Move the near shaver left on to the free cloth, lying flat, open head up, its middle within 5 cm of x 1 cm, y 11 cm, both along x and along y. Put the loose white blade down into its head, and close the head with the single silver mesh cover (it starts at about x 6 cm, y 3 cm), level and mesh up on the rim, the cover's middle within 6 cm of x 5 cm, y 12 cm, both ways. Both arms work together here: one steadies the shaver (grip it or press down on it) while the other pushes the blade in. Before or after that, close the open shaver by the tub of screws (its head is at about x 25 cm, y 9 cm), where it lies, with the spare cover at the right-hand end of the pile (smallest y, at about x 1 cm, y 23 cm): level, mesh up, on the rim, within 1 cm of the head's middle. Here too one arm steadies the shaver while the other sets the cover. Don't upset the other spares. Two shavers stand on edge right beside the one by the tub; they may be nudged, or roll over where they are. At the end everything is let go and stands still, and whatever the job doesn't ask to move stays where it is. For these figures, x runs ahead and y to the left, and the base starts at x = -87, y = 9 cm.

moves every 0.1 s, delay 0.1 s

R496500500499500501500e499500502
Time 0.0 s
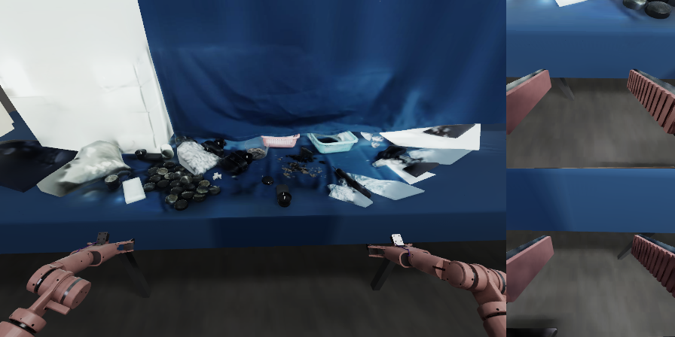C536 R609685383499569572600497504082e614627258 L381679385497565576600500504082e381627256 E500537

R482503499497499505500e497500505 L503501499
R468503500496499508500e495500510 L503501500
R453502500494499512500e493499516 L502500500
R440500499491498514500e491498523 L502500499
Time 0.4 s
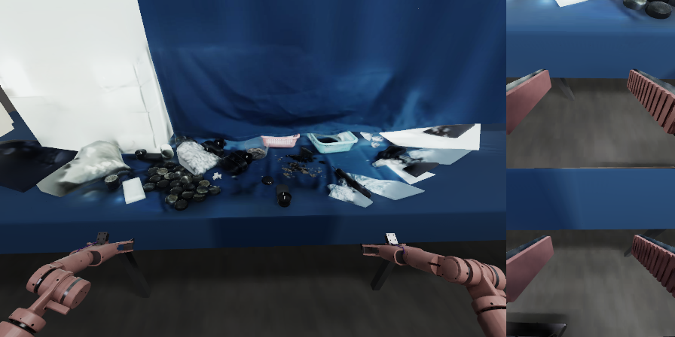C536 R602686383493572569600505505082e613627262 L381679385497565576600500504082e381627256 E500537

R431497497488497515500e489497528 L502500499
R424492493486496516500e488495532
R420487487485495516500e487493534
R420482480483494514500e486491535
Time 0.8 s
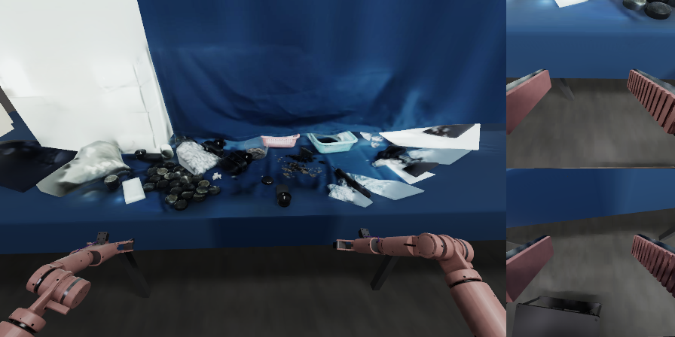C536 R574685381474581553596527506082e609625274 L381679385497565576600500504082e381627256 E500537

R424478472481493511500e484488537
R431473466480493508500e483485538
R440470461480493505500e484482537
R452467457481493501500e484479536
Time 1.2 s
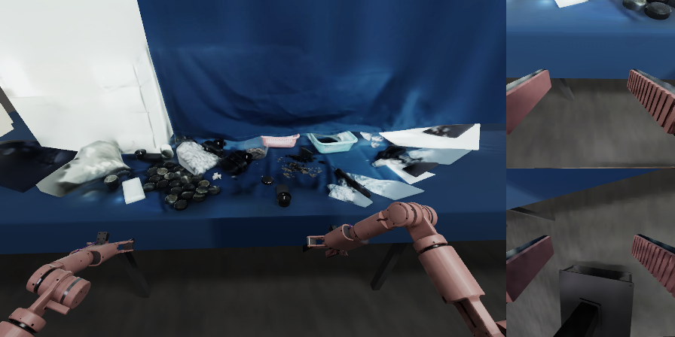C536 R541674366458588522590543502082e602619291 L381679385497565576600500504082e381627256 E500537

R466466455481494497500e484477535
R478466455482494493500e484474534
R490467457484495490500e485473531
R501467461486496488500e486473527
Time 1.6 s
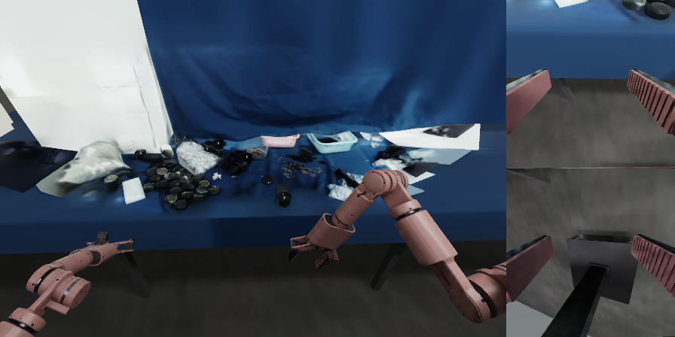C536 R532662349464593497593536498082e596610304 L381679385497565576600500504082e381627256 E500537

R509468465488497486500e487473524
R514469470491498485500e488474521
R517472476493499486500e490477517
R517475480494500487500e491480513
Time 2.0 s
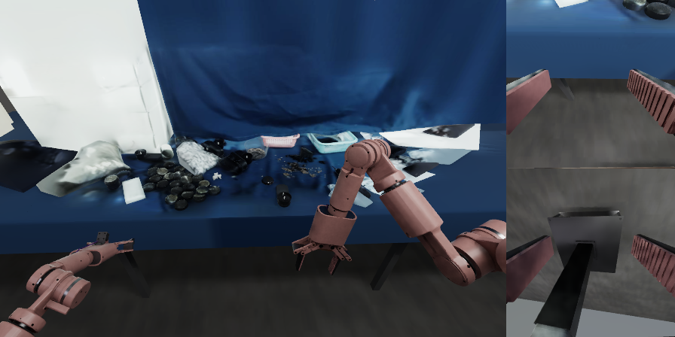C536 R537649336484597480599515496082e591599314 L381679385497565576600500504082e381627256 E500537

R516479484496500489500e493484510
R512484489498500492500e495488507
R506491493499500495500e497493503
R502497496e498498501
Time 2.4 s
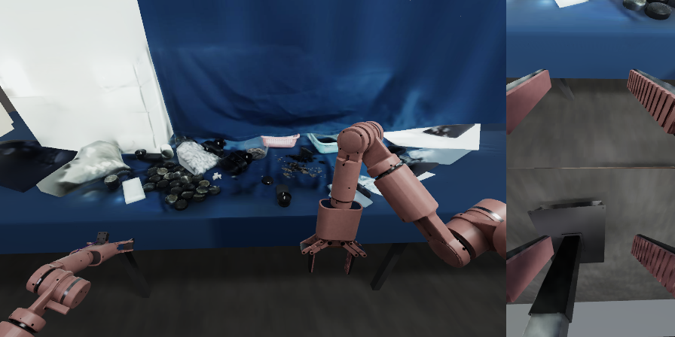C536 R543641331498597476600501495082e589593318 L381679385497565576600500504082e381627256 E500537

R500500497
R499501497
R499501497
R500501497
R500501497
R500500498
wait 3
L507501502499501500500e501500504
L526502507498505498500e503500513
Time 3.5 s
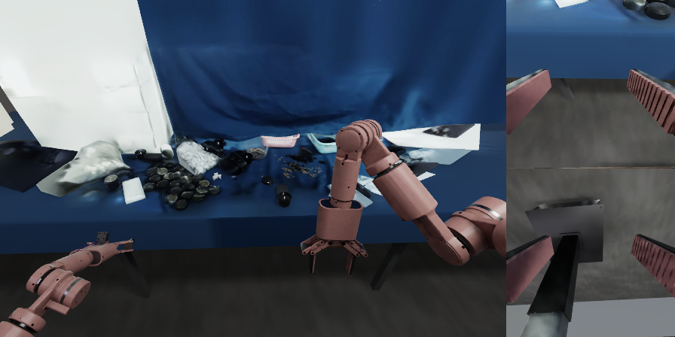C536 R543640330499597475600500495082e588592319 L381679385497565576600501504082e382627258 E500537

L552500514496510496500e506499524
L576497517494516496500e510497537
L596491516493522497500e513493547
L610485509492527499500e516488554
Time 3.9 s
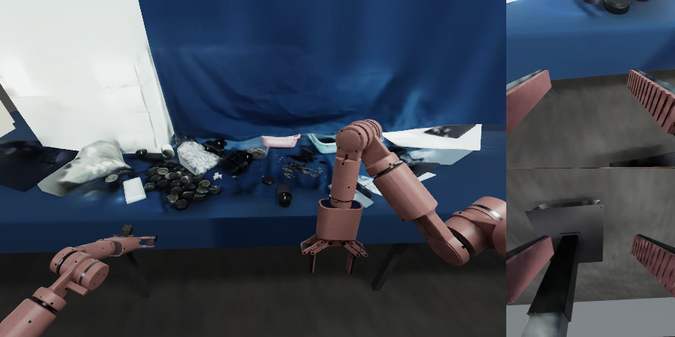C536 R544640330499597475600500495082e588592318 L411679391517572568598494482082e385624271 E500537

L616477499491532501500e519481560
L614470486492536504500e521473563
L602465474493539508500e523466562
L584464464494541513500e524458560
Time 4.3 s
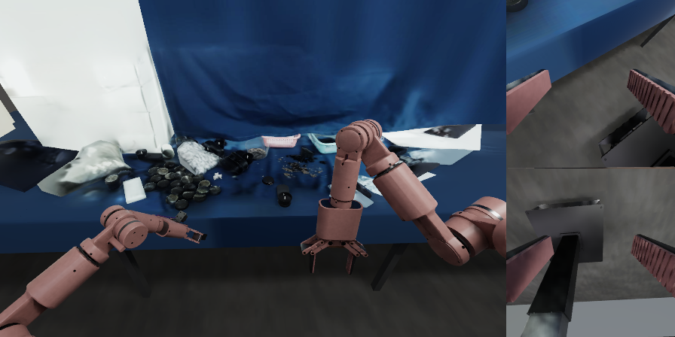C536 R544640330499597475600500495082e588592318 L453671387539580545581493441082e392616293 E500537

L561462459496540516500e524452555
L537463457497539519500e523448548
L515465460498537520500e523445541
L497466467499533521500e520445533
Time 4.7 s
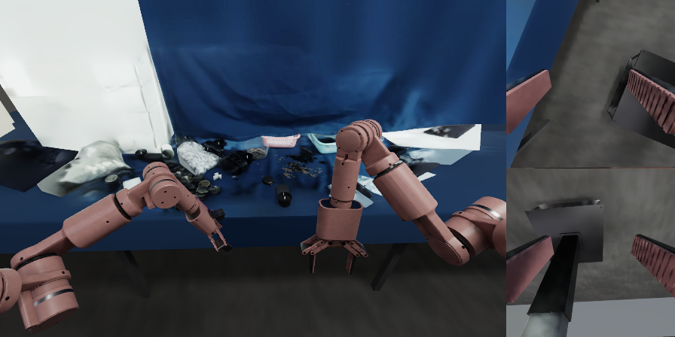C536 R544640330499597475600500495082e588592318 L477656366532594511527502404082e402594316 E500537

L484467475499528521500e519447526
L478469482499523519500e516453518
L478472487499518516500e512461512
L481478492500512512500e509471508
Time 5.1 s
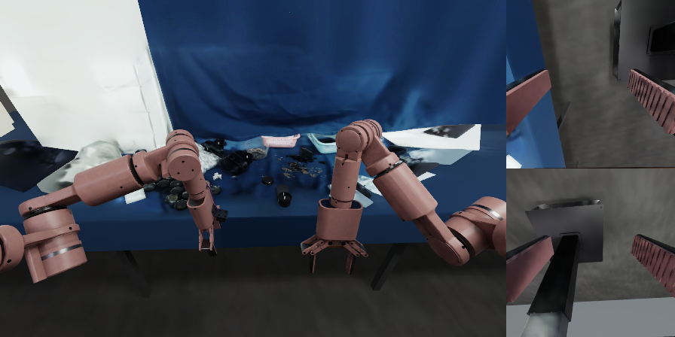C536 R544640330499597475600500495082e588592318 L469644357506600500491501400082e409576325 E500537

L489486497500507507500e504483504
L496495500500503502500e502493501
hold
hold
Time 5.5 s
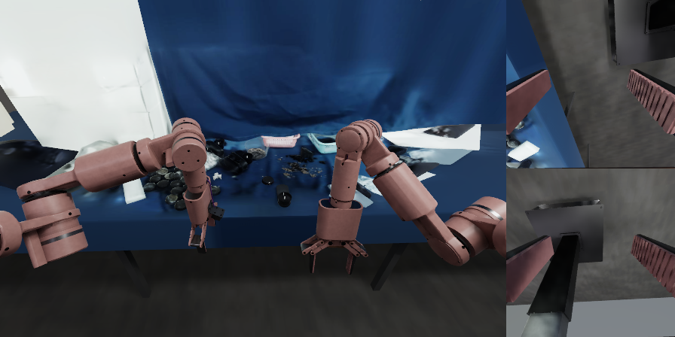C536 R544640330499597475600500495082e588592318 L466640356500600500485500401082e410570327 E500537

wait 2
B505500500
B510501500
B515501500
B518501501
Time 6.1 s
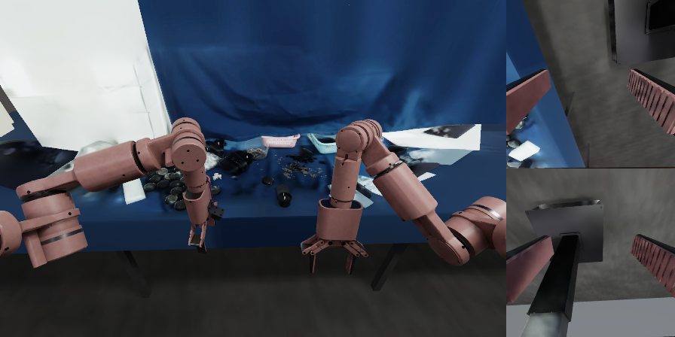C536 R544640331499597475600500495082e588592319 L466640357500600500485500401082e410570327 E500537

B519501501
B519502501
B519502501
B520502500
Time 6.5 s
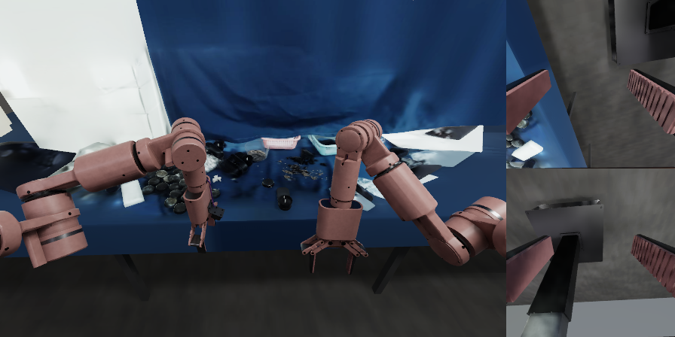C538 R545643328499597475600500496082e590595316 L468643353500600500485500401082e412572323 E500537

B520502500
B520502501
B520503501
B520503501
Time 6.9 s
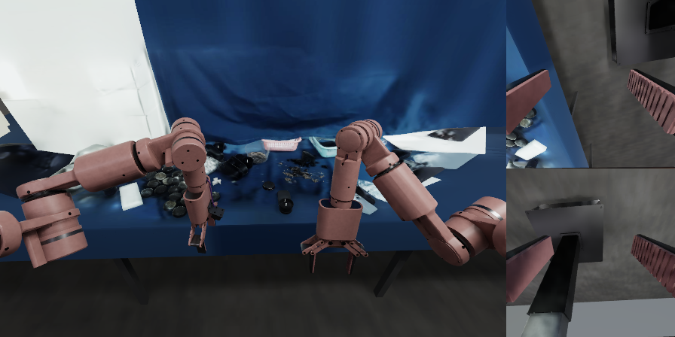C536 R543644332499597475600500494082e588596320 L466644358500600500484500401082e409574329 E500537

B520503501
B520502500
B520502501
B519502501
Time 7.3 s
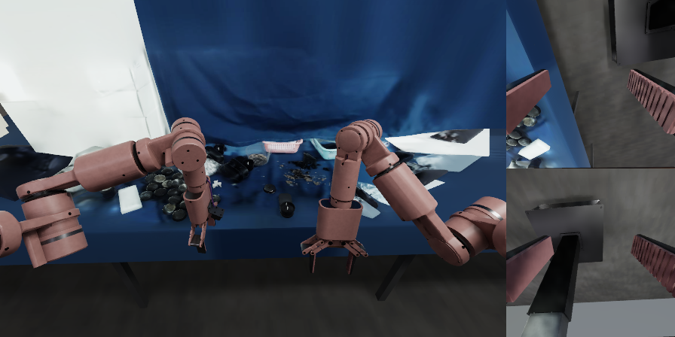C536 R546641328499597475600500495082e591592316 L469640353500600500485500401082e413570324 E500537

B519502501
B519503501
B520503501
B520503500
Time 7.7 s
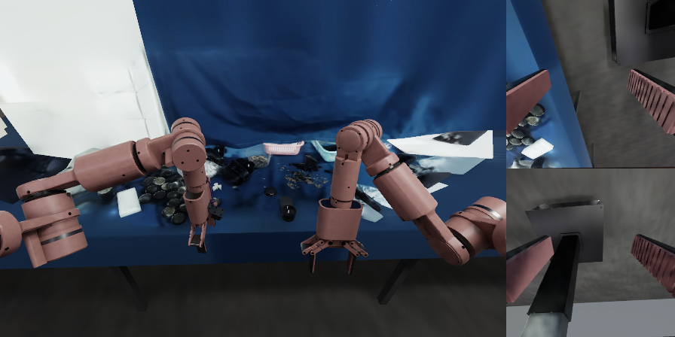C537 R545639333499597475600500495082e590591321 L468639358500600500485500401082e412568329 E500537

B520502500
B520502501
B520502501
B520502501
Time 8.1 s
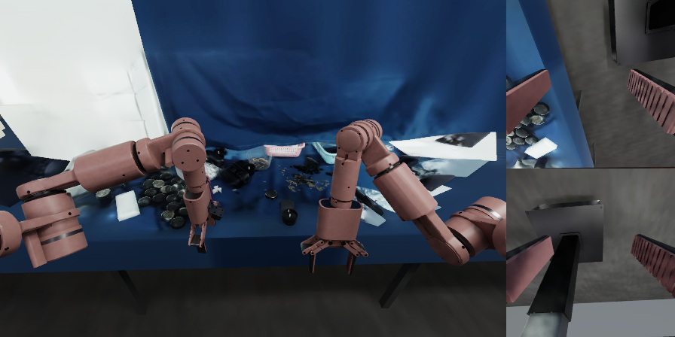C537 R547636333499597475600500496082e591588321 L469636358500600500486500401082e413566328 E500537

B520502501
B519503501
B519503501
B519503501
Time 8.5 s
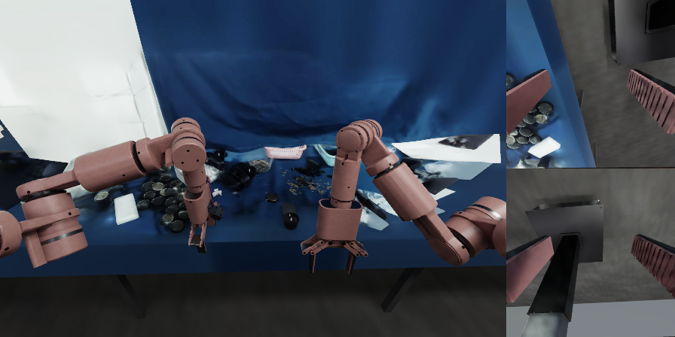C537 R544640327499597475600500496082e589591316 L467639352500600500486500401082e411569322 E500537

B520502501
B520502501
B520502501
B520502500
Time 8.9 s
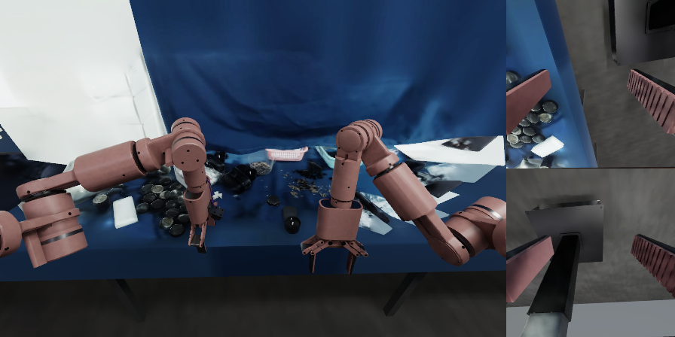C537 R545640331499597475600500496082e590591319 L467639356500600500485500401082e411569326 E500537

B520502500
B520502501
B520503501
B520503501
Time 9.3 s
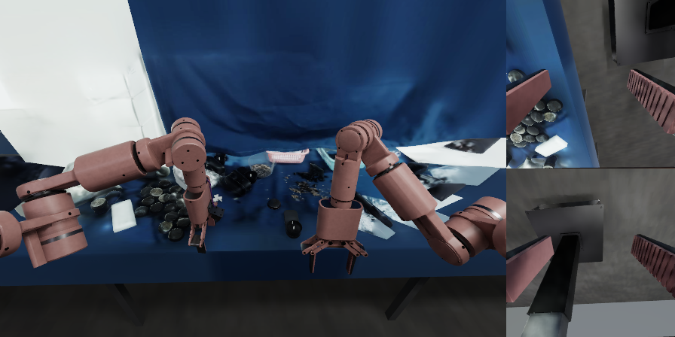C537 R545640329499597475600500495082e589592317 L467640355500600500485500401082e411570325 E500537

B519503501
B519502501
B519502501
B520502500
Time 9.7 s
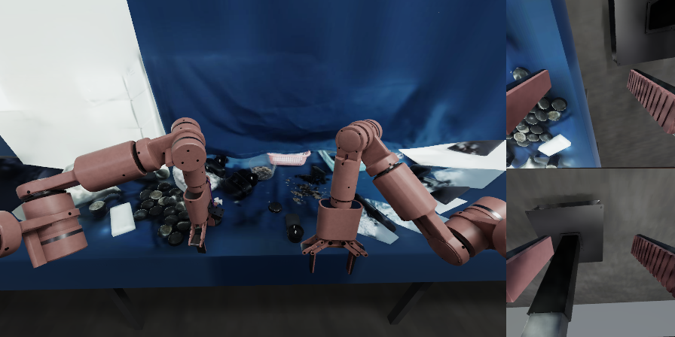C537 R545643327499597475600500494082e589595314 L468643353500600500484500401082e411573324 E500537

B520502501
B520503501
B520503501
B520503501
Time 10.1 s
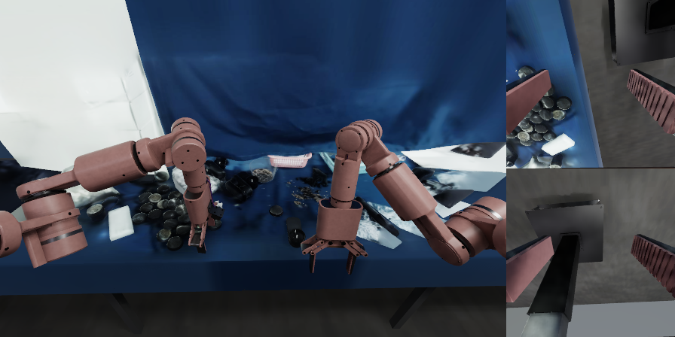C536 R547640330499597475600500496082e592591319 L470639356500600500486500401082e414569326 E500537

B520502501
B520502501
B519502501
B519502500
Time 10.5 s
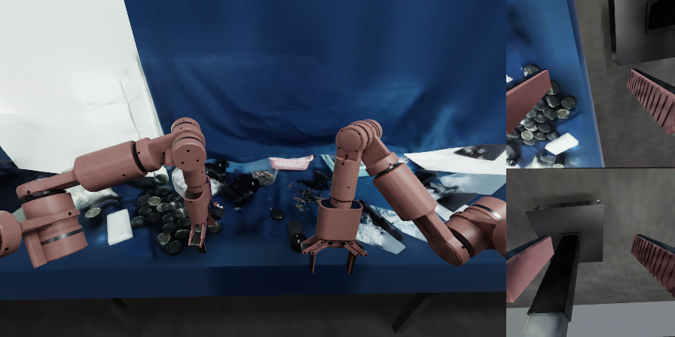C537 R544641331499597475600500494082e588592318 L467640357500600500484500401082e410570328 E500537

B519502501
B520502501
B520503501
B520503501
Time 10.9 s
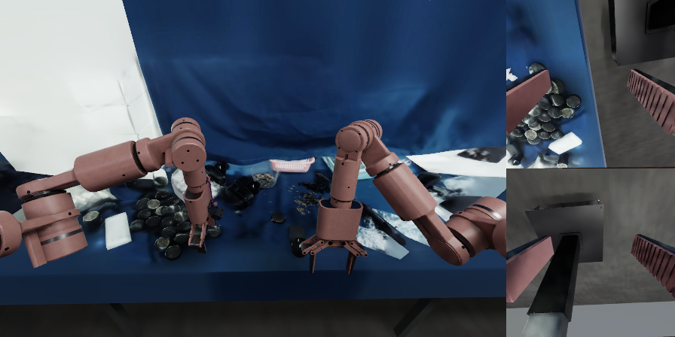C537 R547641328499597475600500495082e592592316 L470640354500600500484500401082e413570325 E500537

B520503501
B520502501
B520502501
B520502501
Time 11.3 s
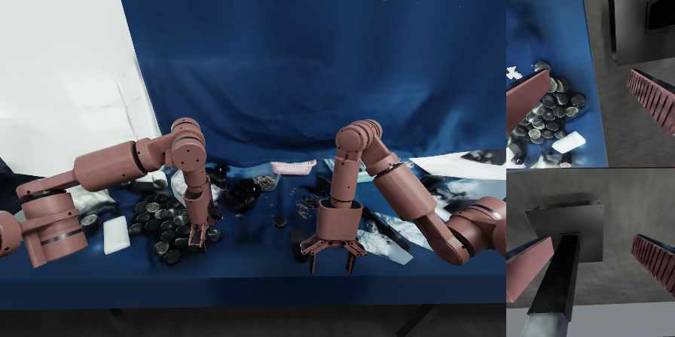C537 R544640329499597475600500496082e589592318 L467640354500600500486500401082e411570325 E500537

B520502500
B519502500
B519503501
B519503501
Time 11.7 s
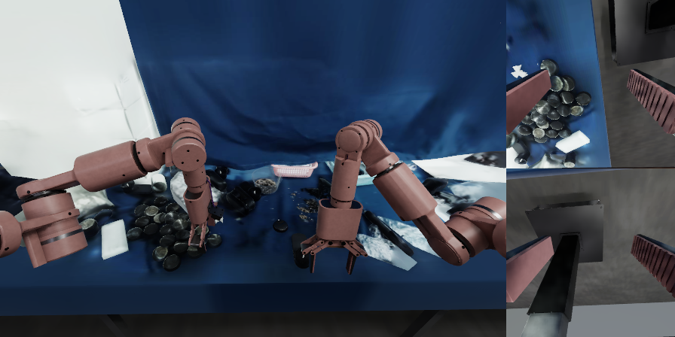C537 R547638327499597475600500494082e591590315 L470638353500600500484500401082e413567324 E500537

B520503501
B520502501
B520502501
B520502501
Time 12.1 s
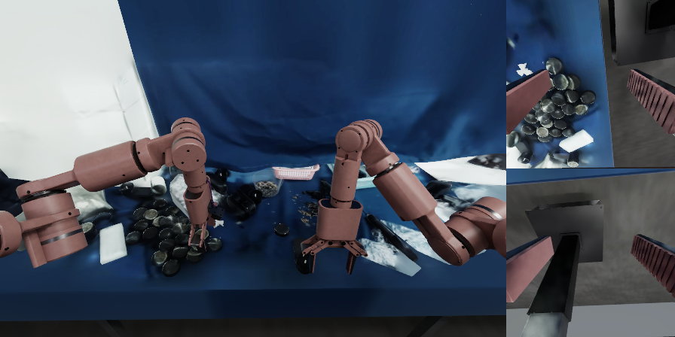C537 R547639328499597475600500494082e591591315 L470639354500600500484500401082e413569324 E500537

B520502501
B520503501
B520503501
B519503501
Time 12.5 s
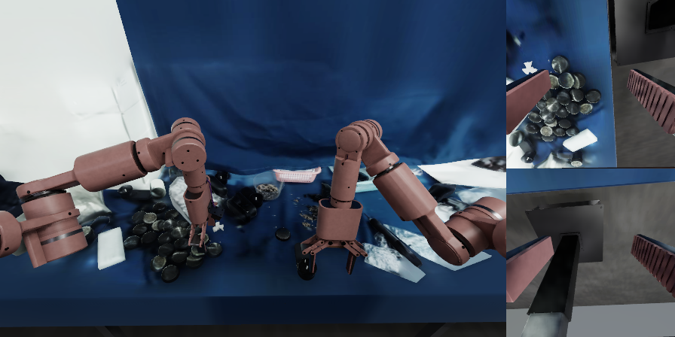C537 R546640330499597475600500497082e591591319 L468639354500600500487500401082e413569324 E500537

B519502501
B519502501
B520502500
B520502500
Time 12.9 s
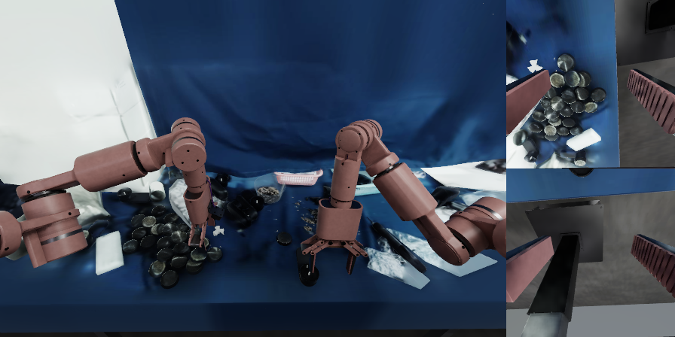C537 R544640328499597475600500495082e589592316 L467640354500600500485500401082e411569324 E500537

B520502501
B520502501
B520502501
B520503501
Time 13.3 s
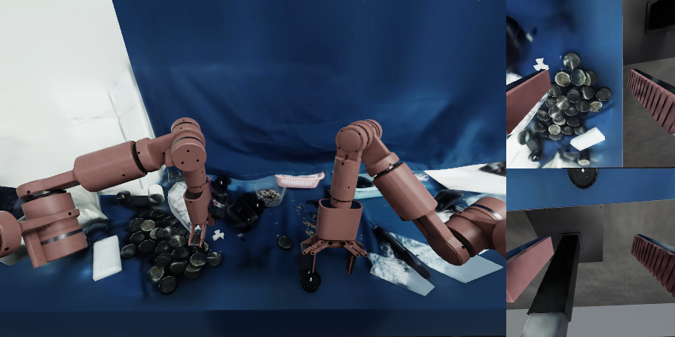C537 R545641329499597475600500494082e590593317 L468641355500600500484500401082e412571325 E500537

B520503501
B519503501
B519502501
B519502501
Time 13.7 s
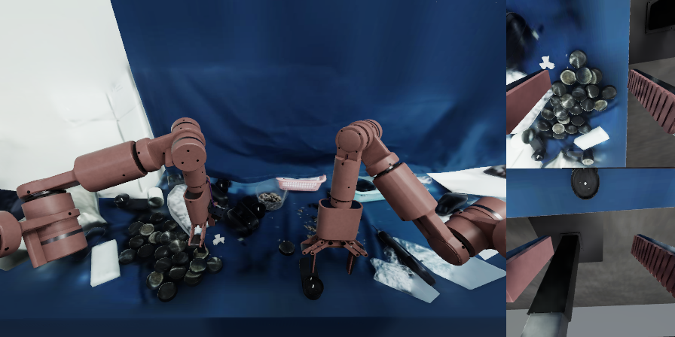C537 R546641329499597475600500496082e591593318 L468641354500600500486500401082e412571324 E500537

B520502501
B520502500
B520502500
B520503501
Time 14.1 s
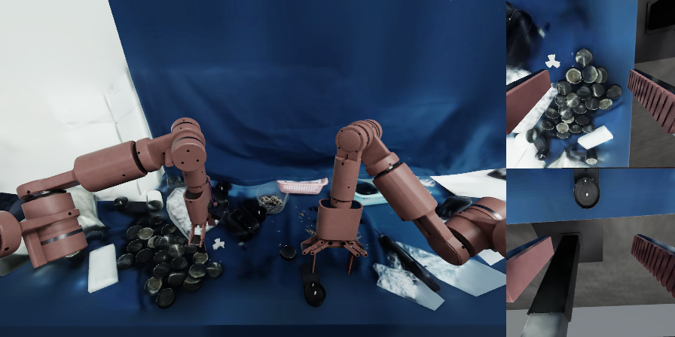C537 R544642330499597475600500496082e588594319 L466642356500600500485500401082e410572326 E500537

B520503501
B520503501
B520502501
B520502501
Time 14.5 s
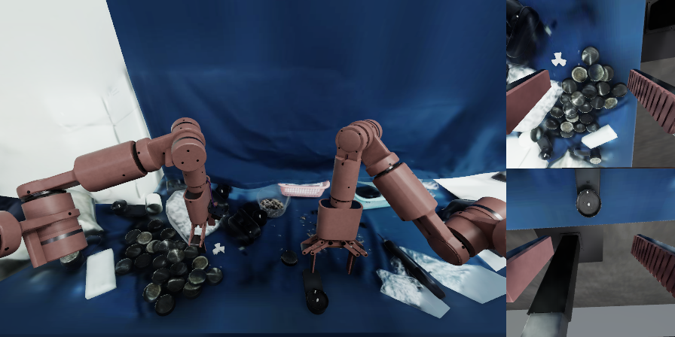C537 R548642333499597475600500495082e593594321 L471642358500600500485500401082e415572329 E500537

B520502501
B519502501
B519502501
B519502501
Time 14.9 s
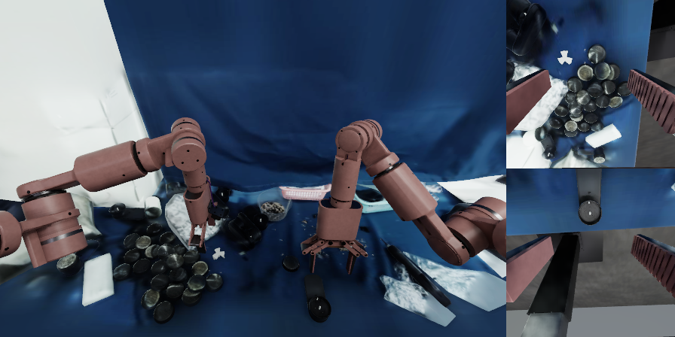C538 R544642329499597475600500496082e589594317 L467642354500600500486500401082e411572324 E500537

B520503501
B520503501
B520503501
B520502501
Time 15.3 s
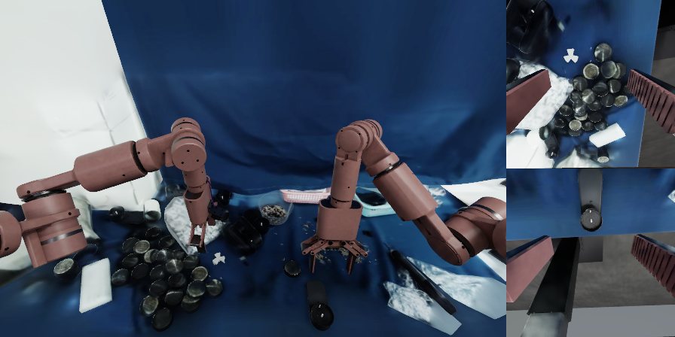C538 R546642329499597475600500496082e591594318 L469642354500600500486500401082e413572324 E500537

B520502500
B520502500
B515502500
B510502501
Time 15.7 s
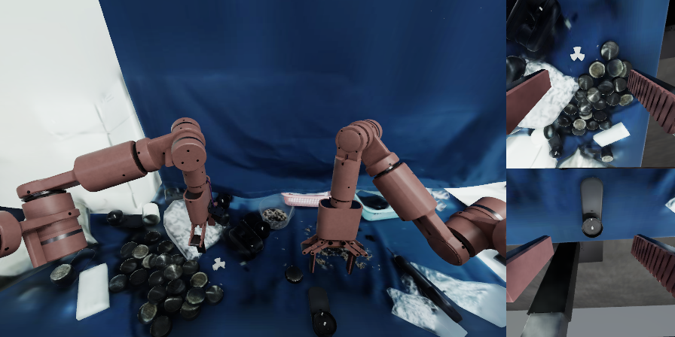C537 R547641327499597475600500494082e592592314 L470640353500600500484500401082e414570324 E500537

B505502500
hold
hold
hold
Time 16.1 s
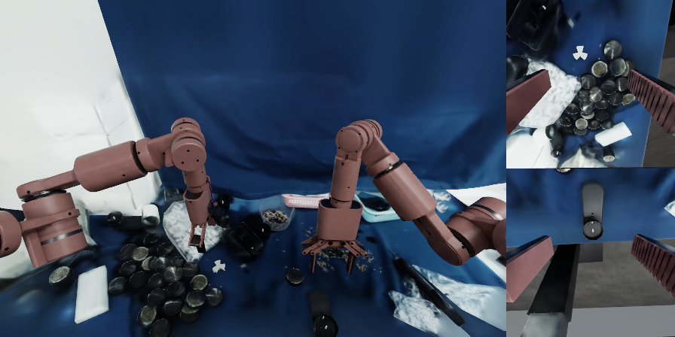C537 R545640328499597475600500497082e590593316 L467640352500600500486500401082e412571322 E500537

R500507500e500507500 L500507499e501506500
R500514500e500514500 L500514500e501513500
R500517499e500518502 L500517499e501517501
R499518500e500520502 L500518500e501519501
R500517499e500520504 L500517499e501518502
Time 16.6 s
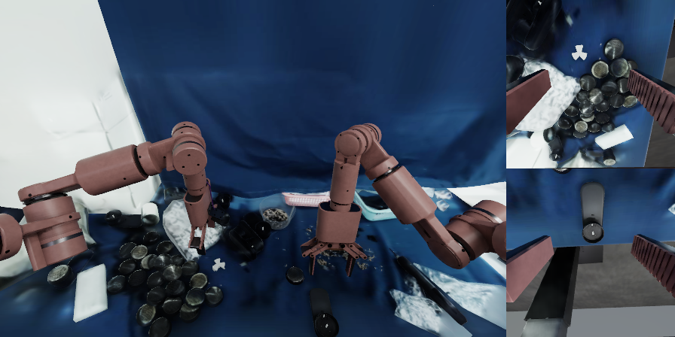C537 R542648330499597475600500495082e587599318 L464647356500600500485500401082e408577326 E500537

R500519501e500522504 L500518500e501519502
R500518501e500521502 L500518501e501518502
R500518500e500520501 L500519501e501518501
R500518500e500519500 L500518500e501518500
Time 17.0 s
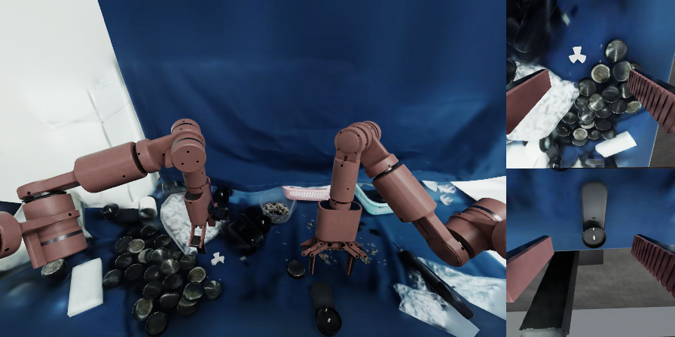C537 R545641328499597475600500495082e590592316 L468641354500600500485500401082e412570324 E500537

R500511499e500513502 L499511499e500512501
R500507500e500509502 L500506500e501507501
R500503500e500505502 L500503500e501503501
R500503500e500505503 L500503500e501503502
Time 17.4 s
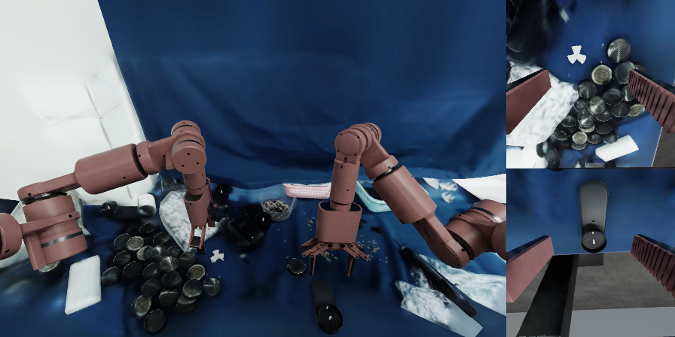C537 R544645329499597475600500496082e589596317 L466644354500600500486500401082e410574324 E500537

R500503500e500505503 L500503500e501503502
R500503500e500506503 L500503500e501503502
R500503500e500506504 L500503500e501504502
R500504501e500505502 L500504501e501504501
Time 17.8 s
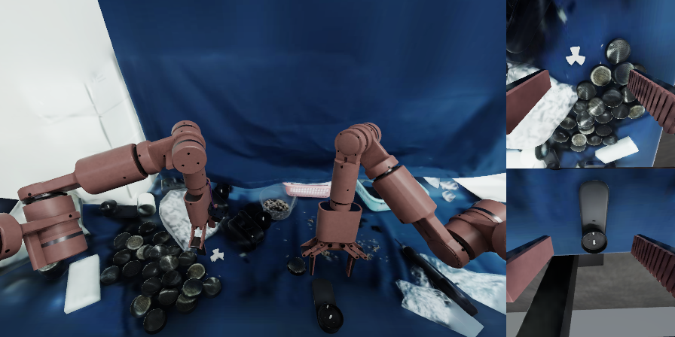C537 R544645329499597475600500496082e589596317 L466644354501600500486500401082e410574324 E500537

R500503500e500503501 L500503500e501502500
R500503500e500504501 L500503500e501502501
R500502500e500504501 L500503500e501503501
R500502500e500505502 L500503500e501503501
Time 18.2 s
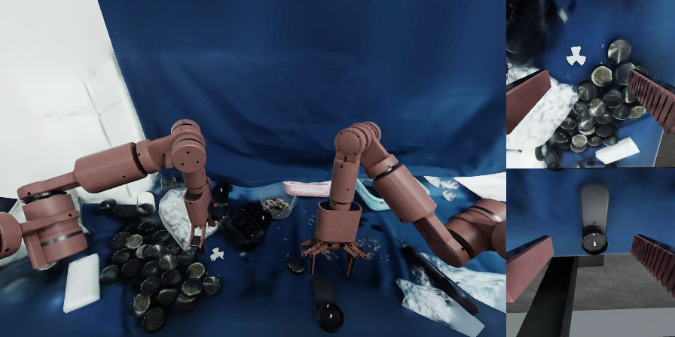C537 R541641331499597475600500496082e586592320 L464641357500600500485500401082e408570327 E500537

R500503500e500505502 L500503500e501503501
R500503500e500506503 L500503500e501503502
R500503500e500506503 L500503499e501504502
R500503500e500506504 L500503500e501504502
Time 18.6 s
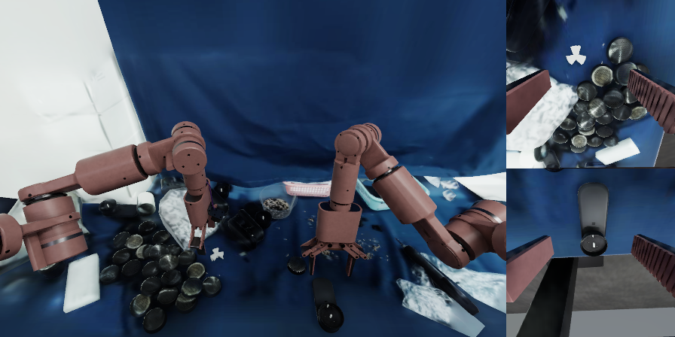C537 R542642332499597475600500496082e586593319 L464642357500600500486500401082e408571326 E500537

R500503500e500507504 L500503500e501504502
R500503501e500505502 L501502501e501503501
Re500501501 Le501500501
Re500501501 Le500500501
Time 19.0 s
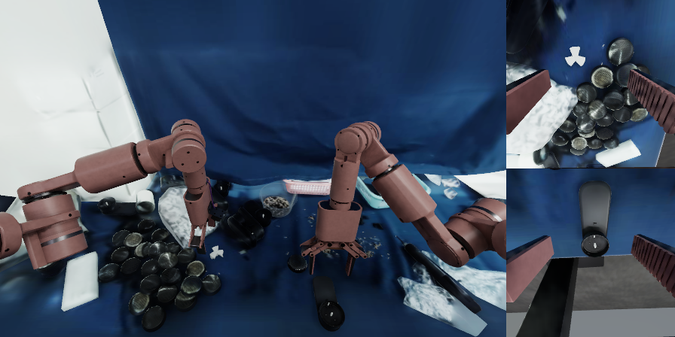C537 R544643327499597475600500494082e589594315 L468642354500600500483500401082e412572325 E500537

Re500501501 Le500500501
Re500501501 Le500501500
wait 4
R501507503 L501508503500500500494
R502514506500499500500 L503515506500500500494
R504524509499498500490 L506526511500499501484
R506532512499498500490 L508536516500499501488e523512489
R505528509500499500490 L506532511499500500489e520513489
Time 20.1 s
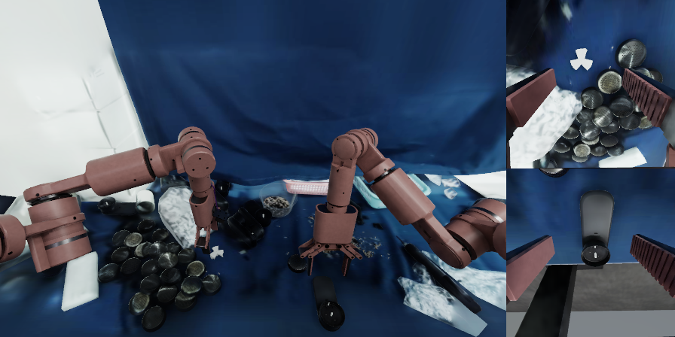C537 R544650330498597475600501497077e590595314 L469650358500600501484501401070e415573323 E500537

R503521504 L505525504499500500495
R501512501e505500500 L502515502
R501506500e504499502 L500508500
R501503500 L500503500
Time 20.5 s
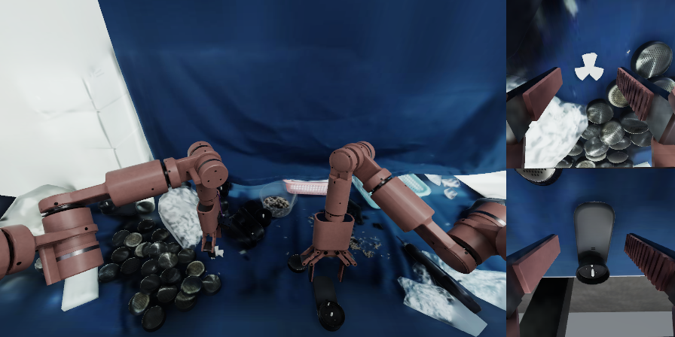C537 R546658332499597474600501498071e593597313 L471659361500600500485500401062e420577321 E500537

R500501500
hold
hold
R500504500 L500503500
R501508501 L500506500
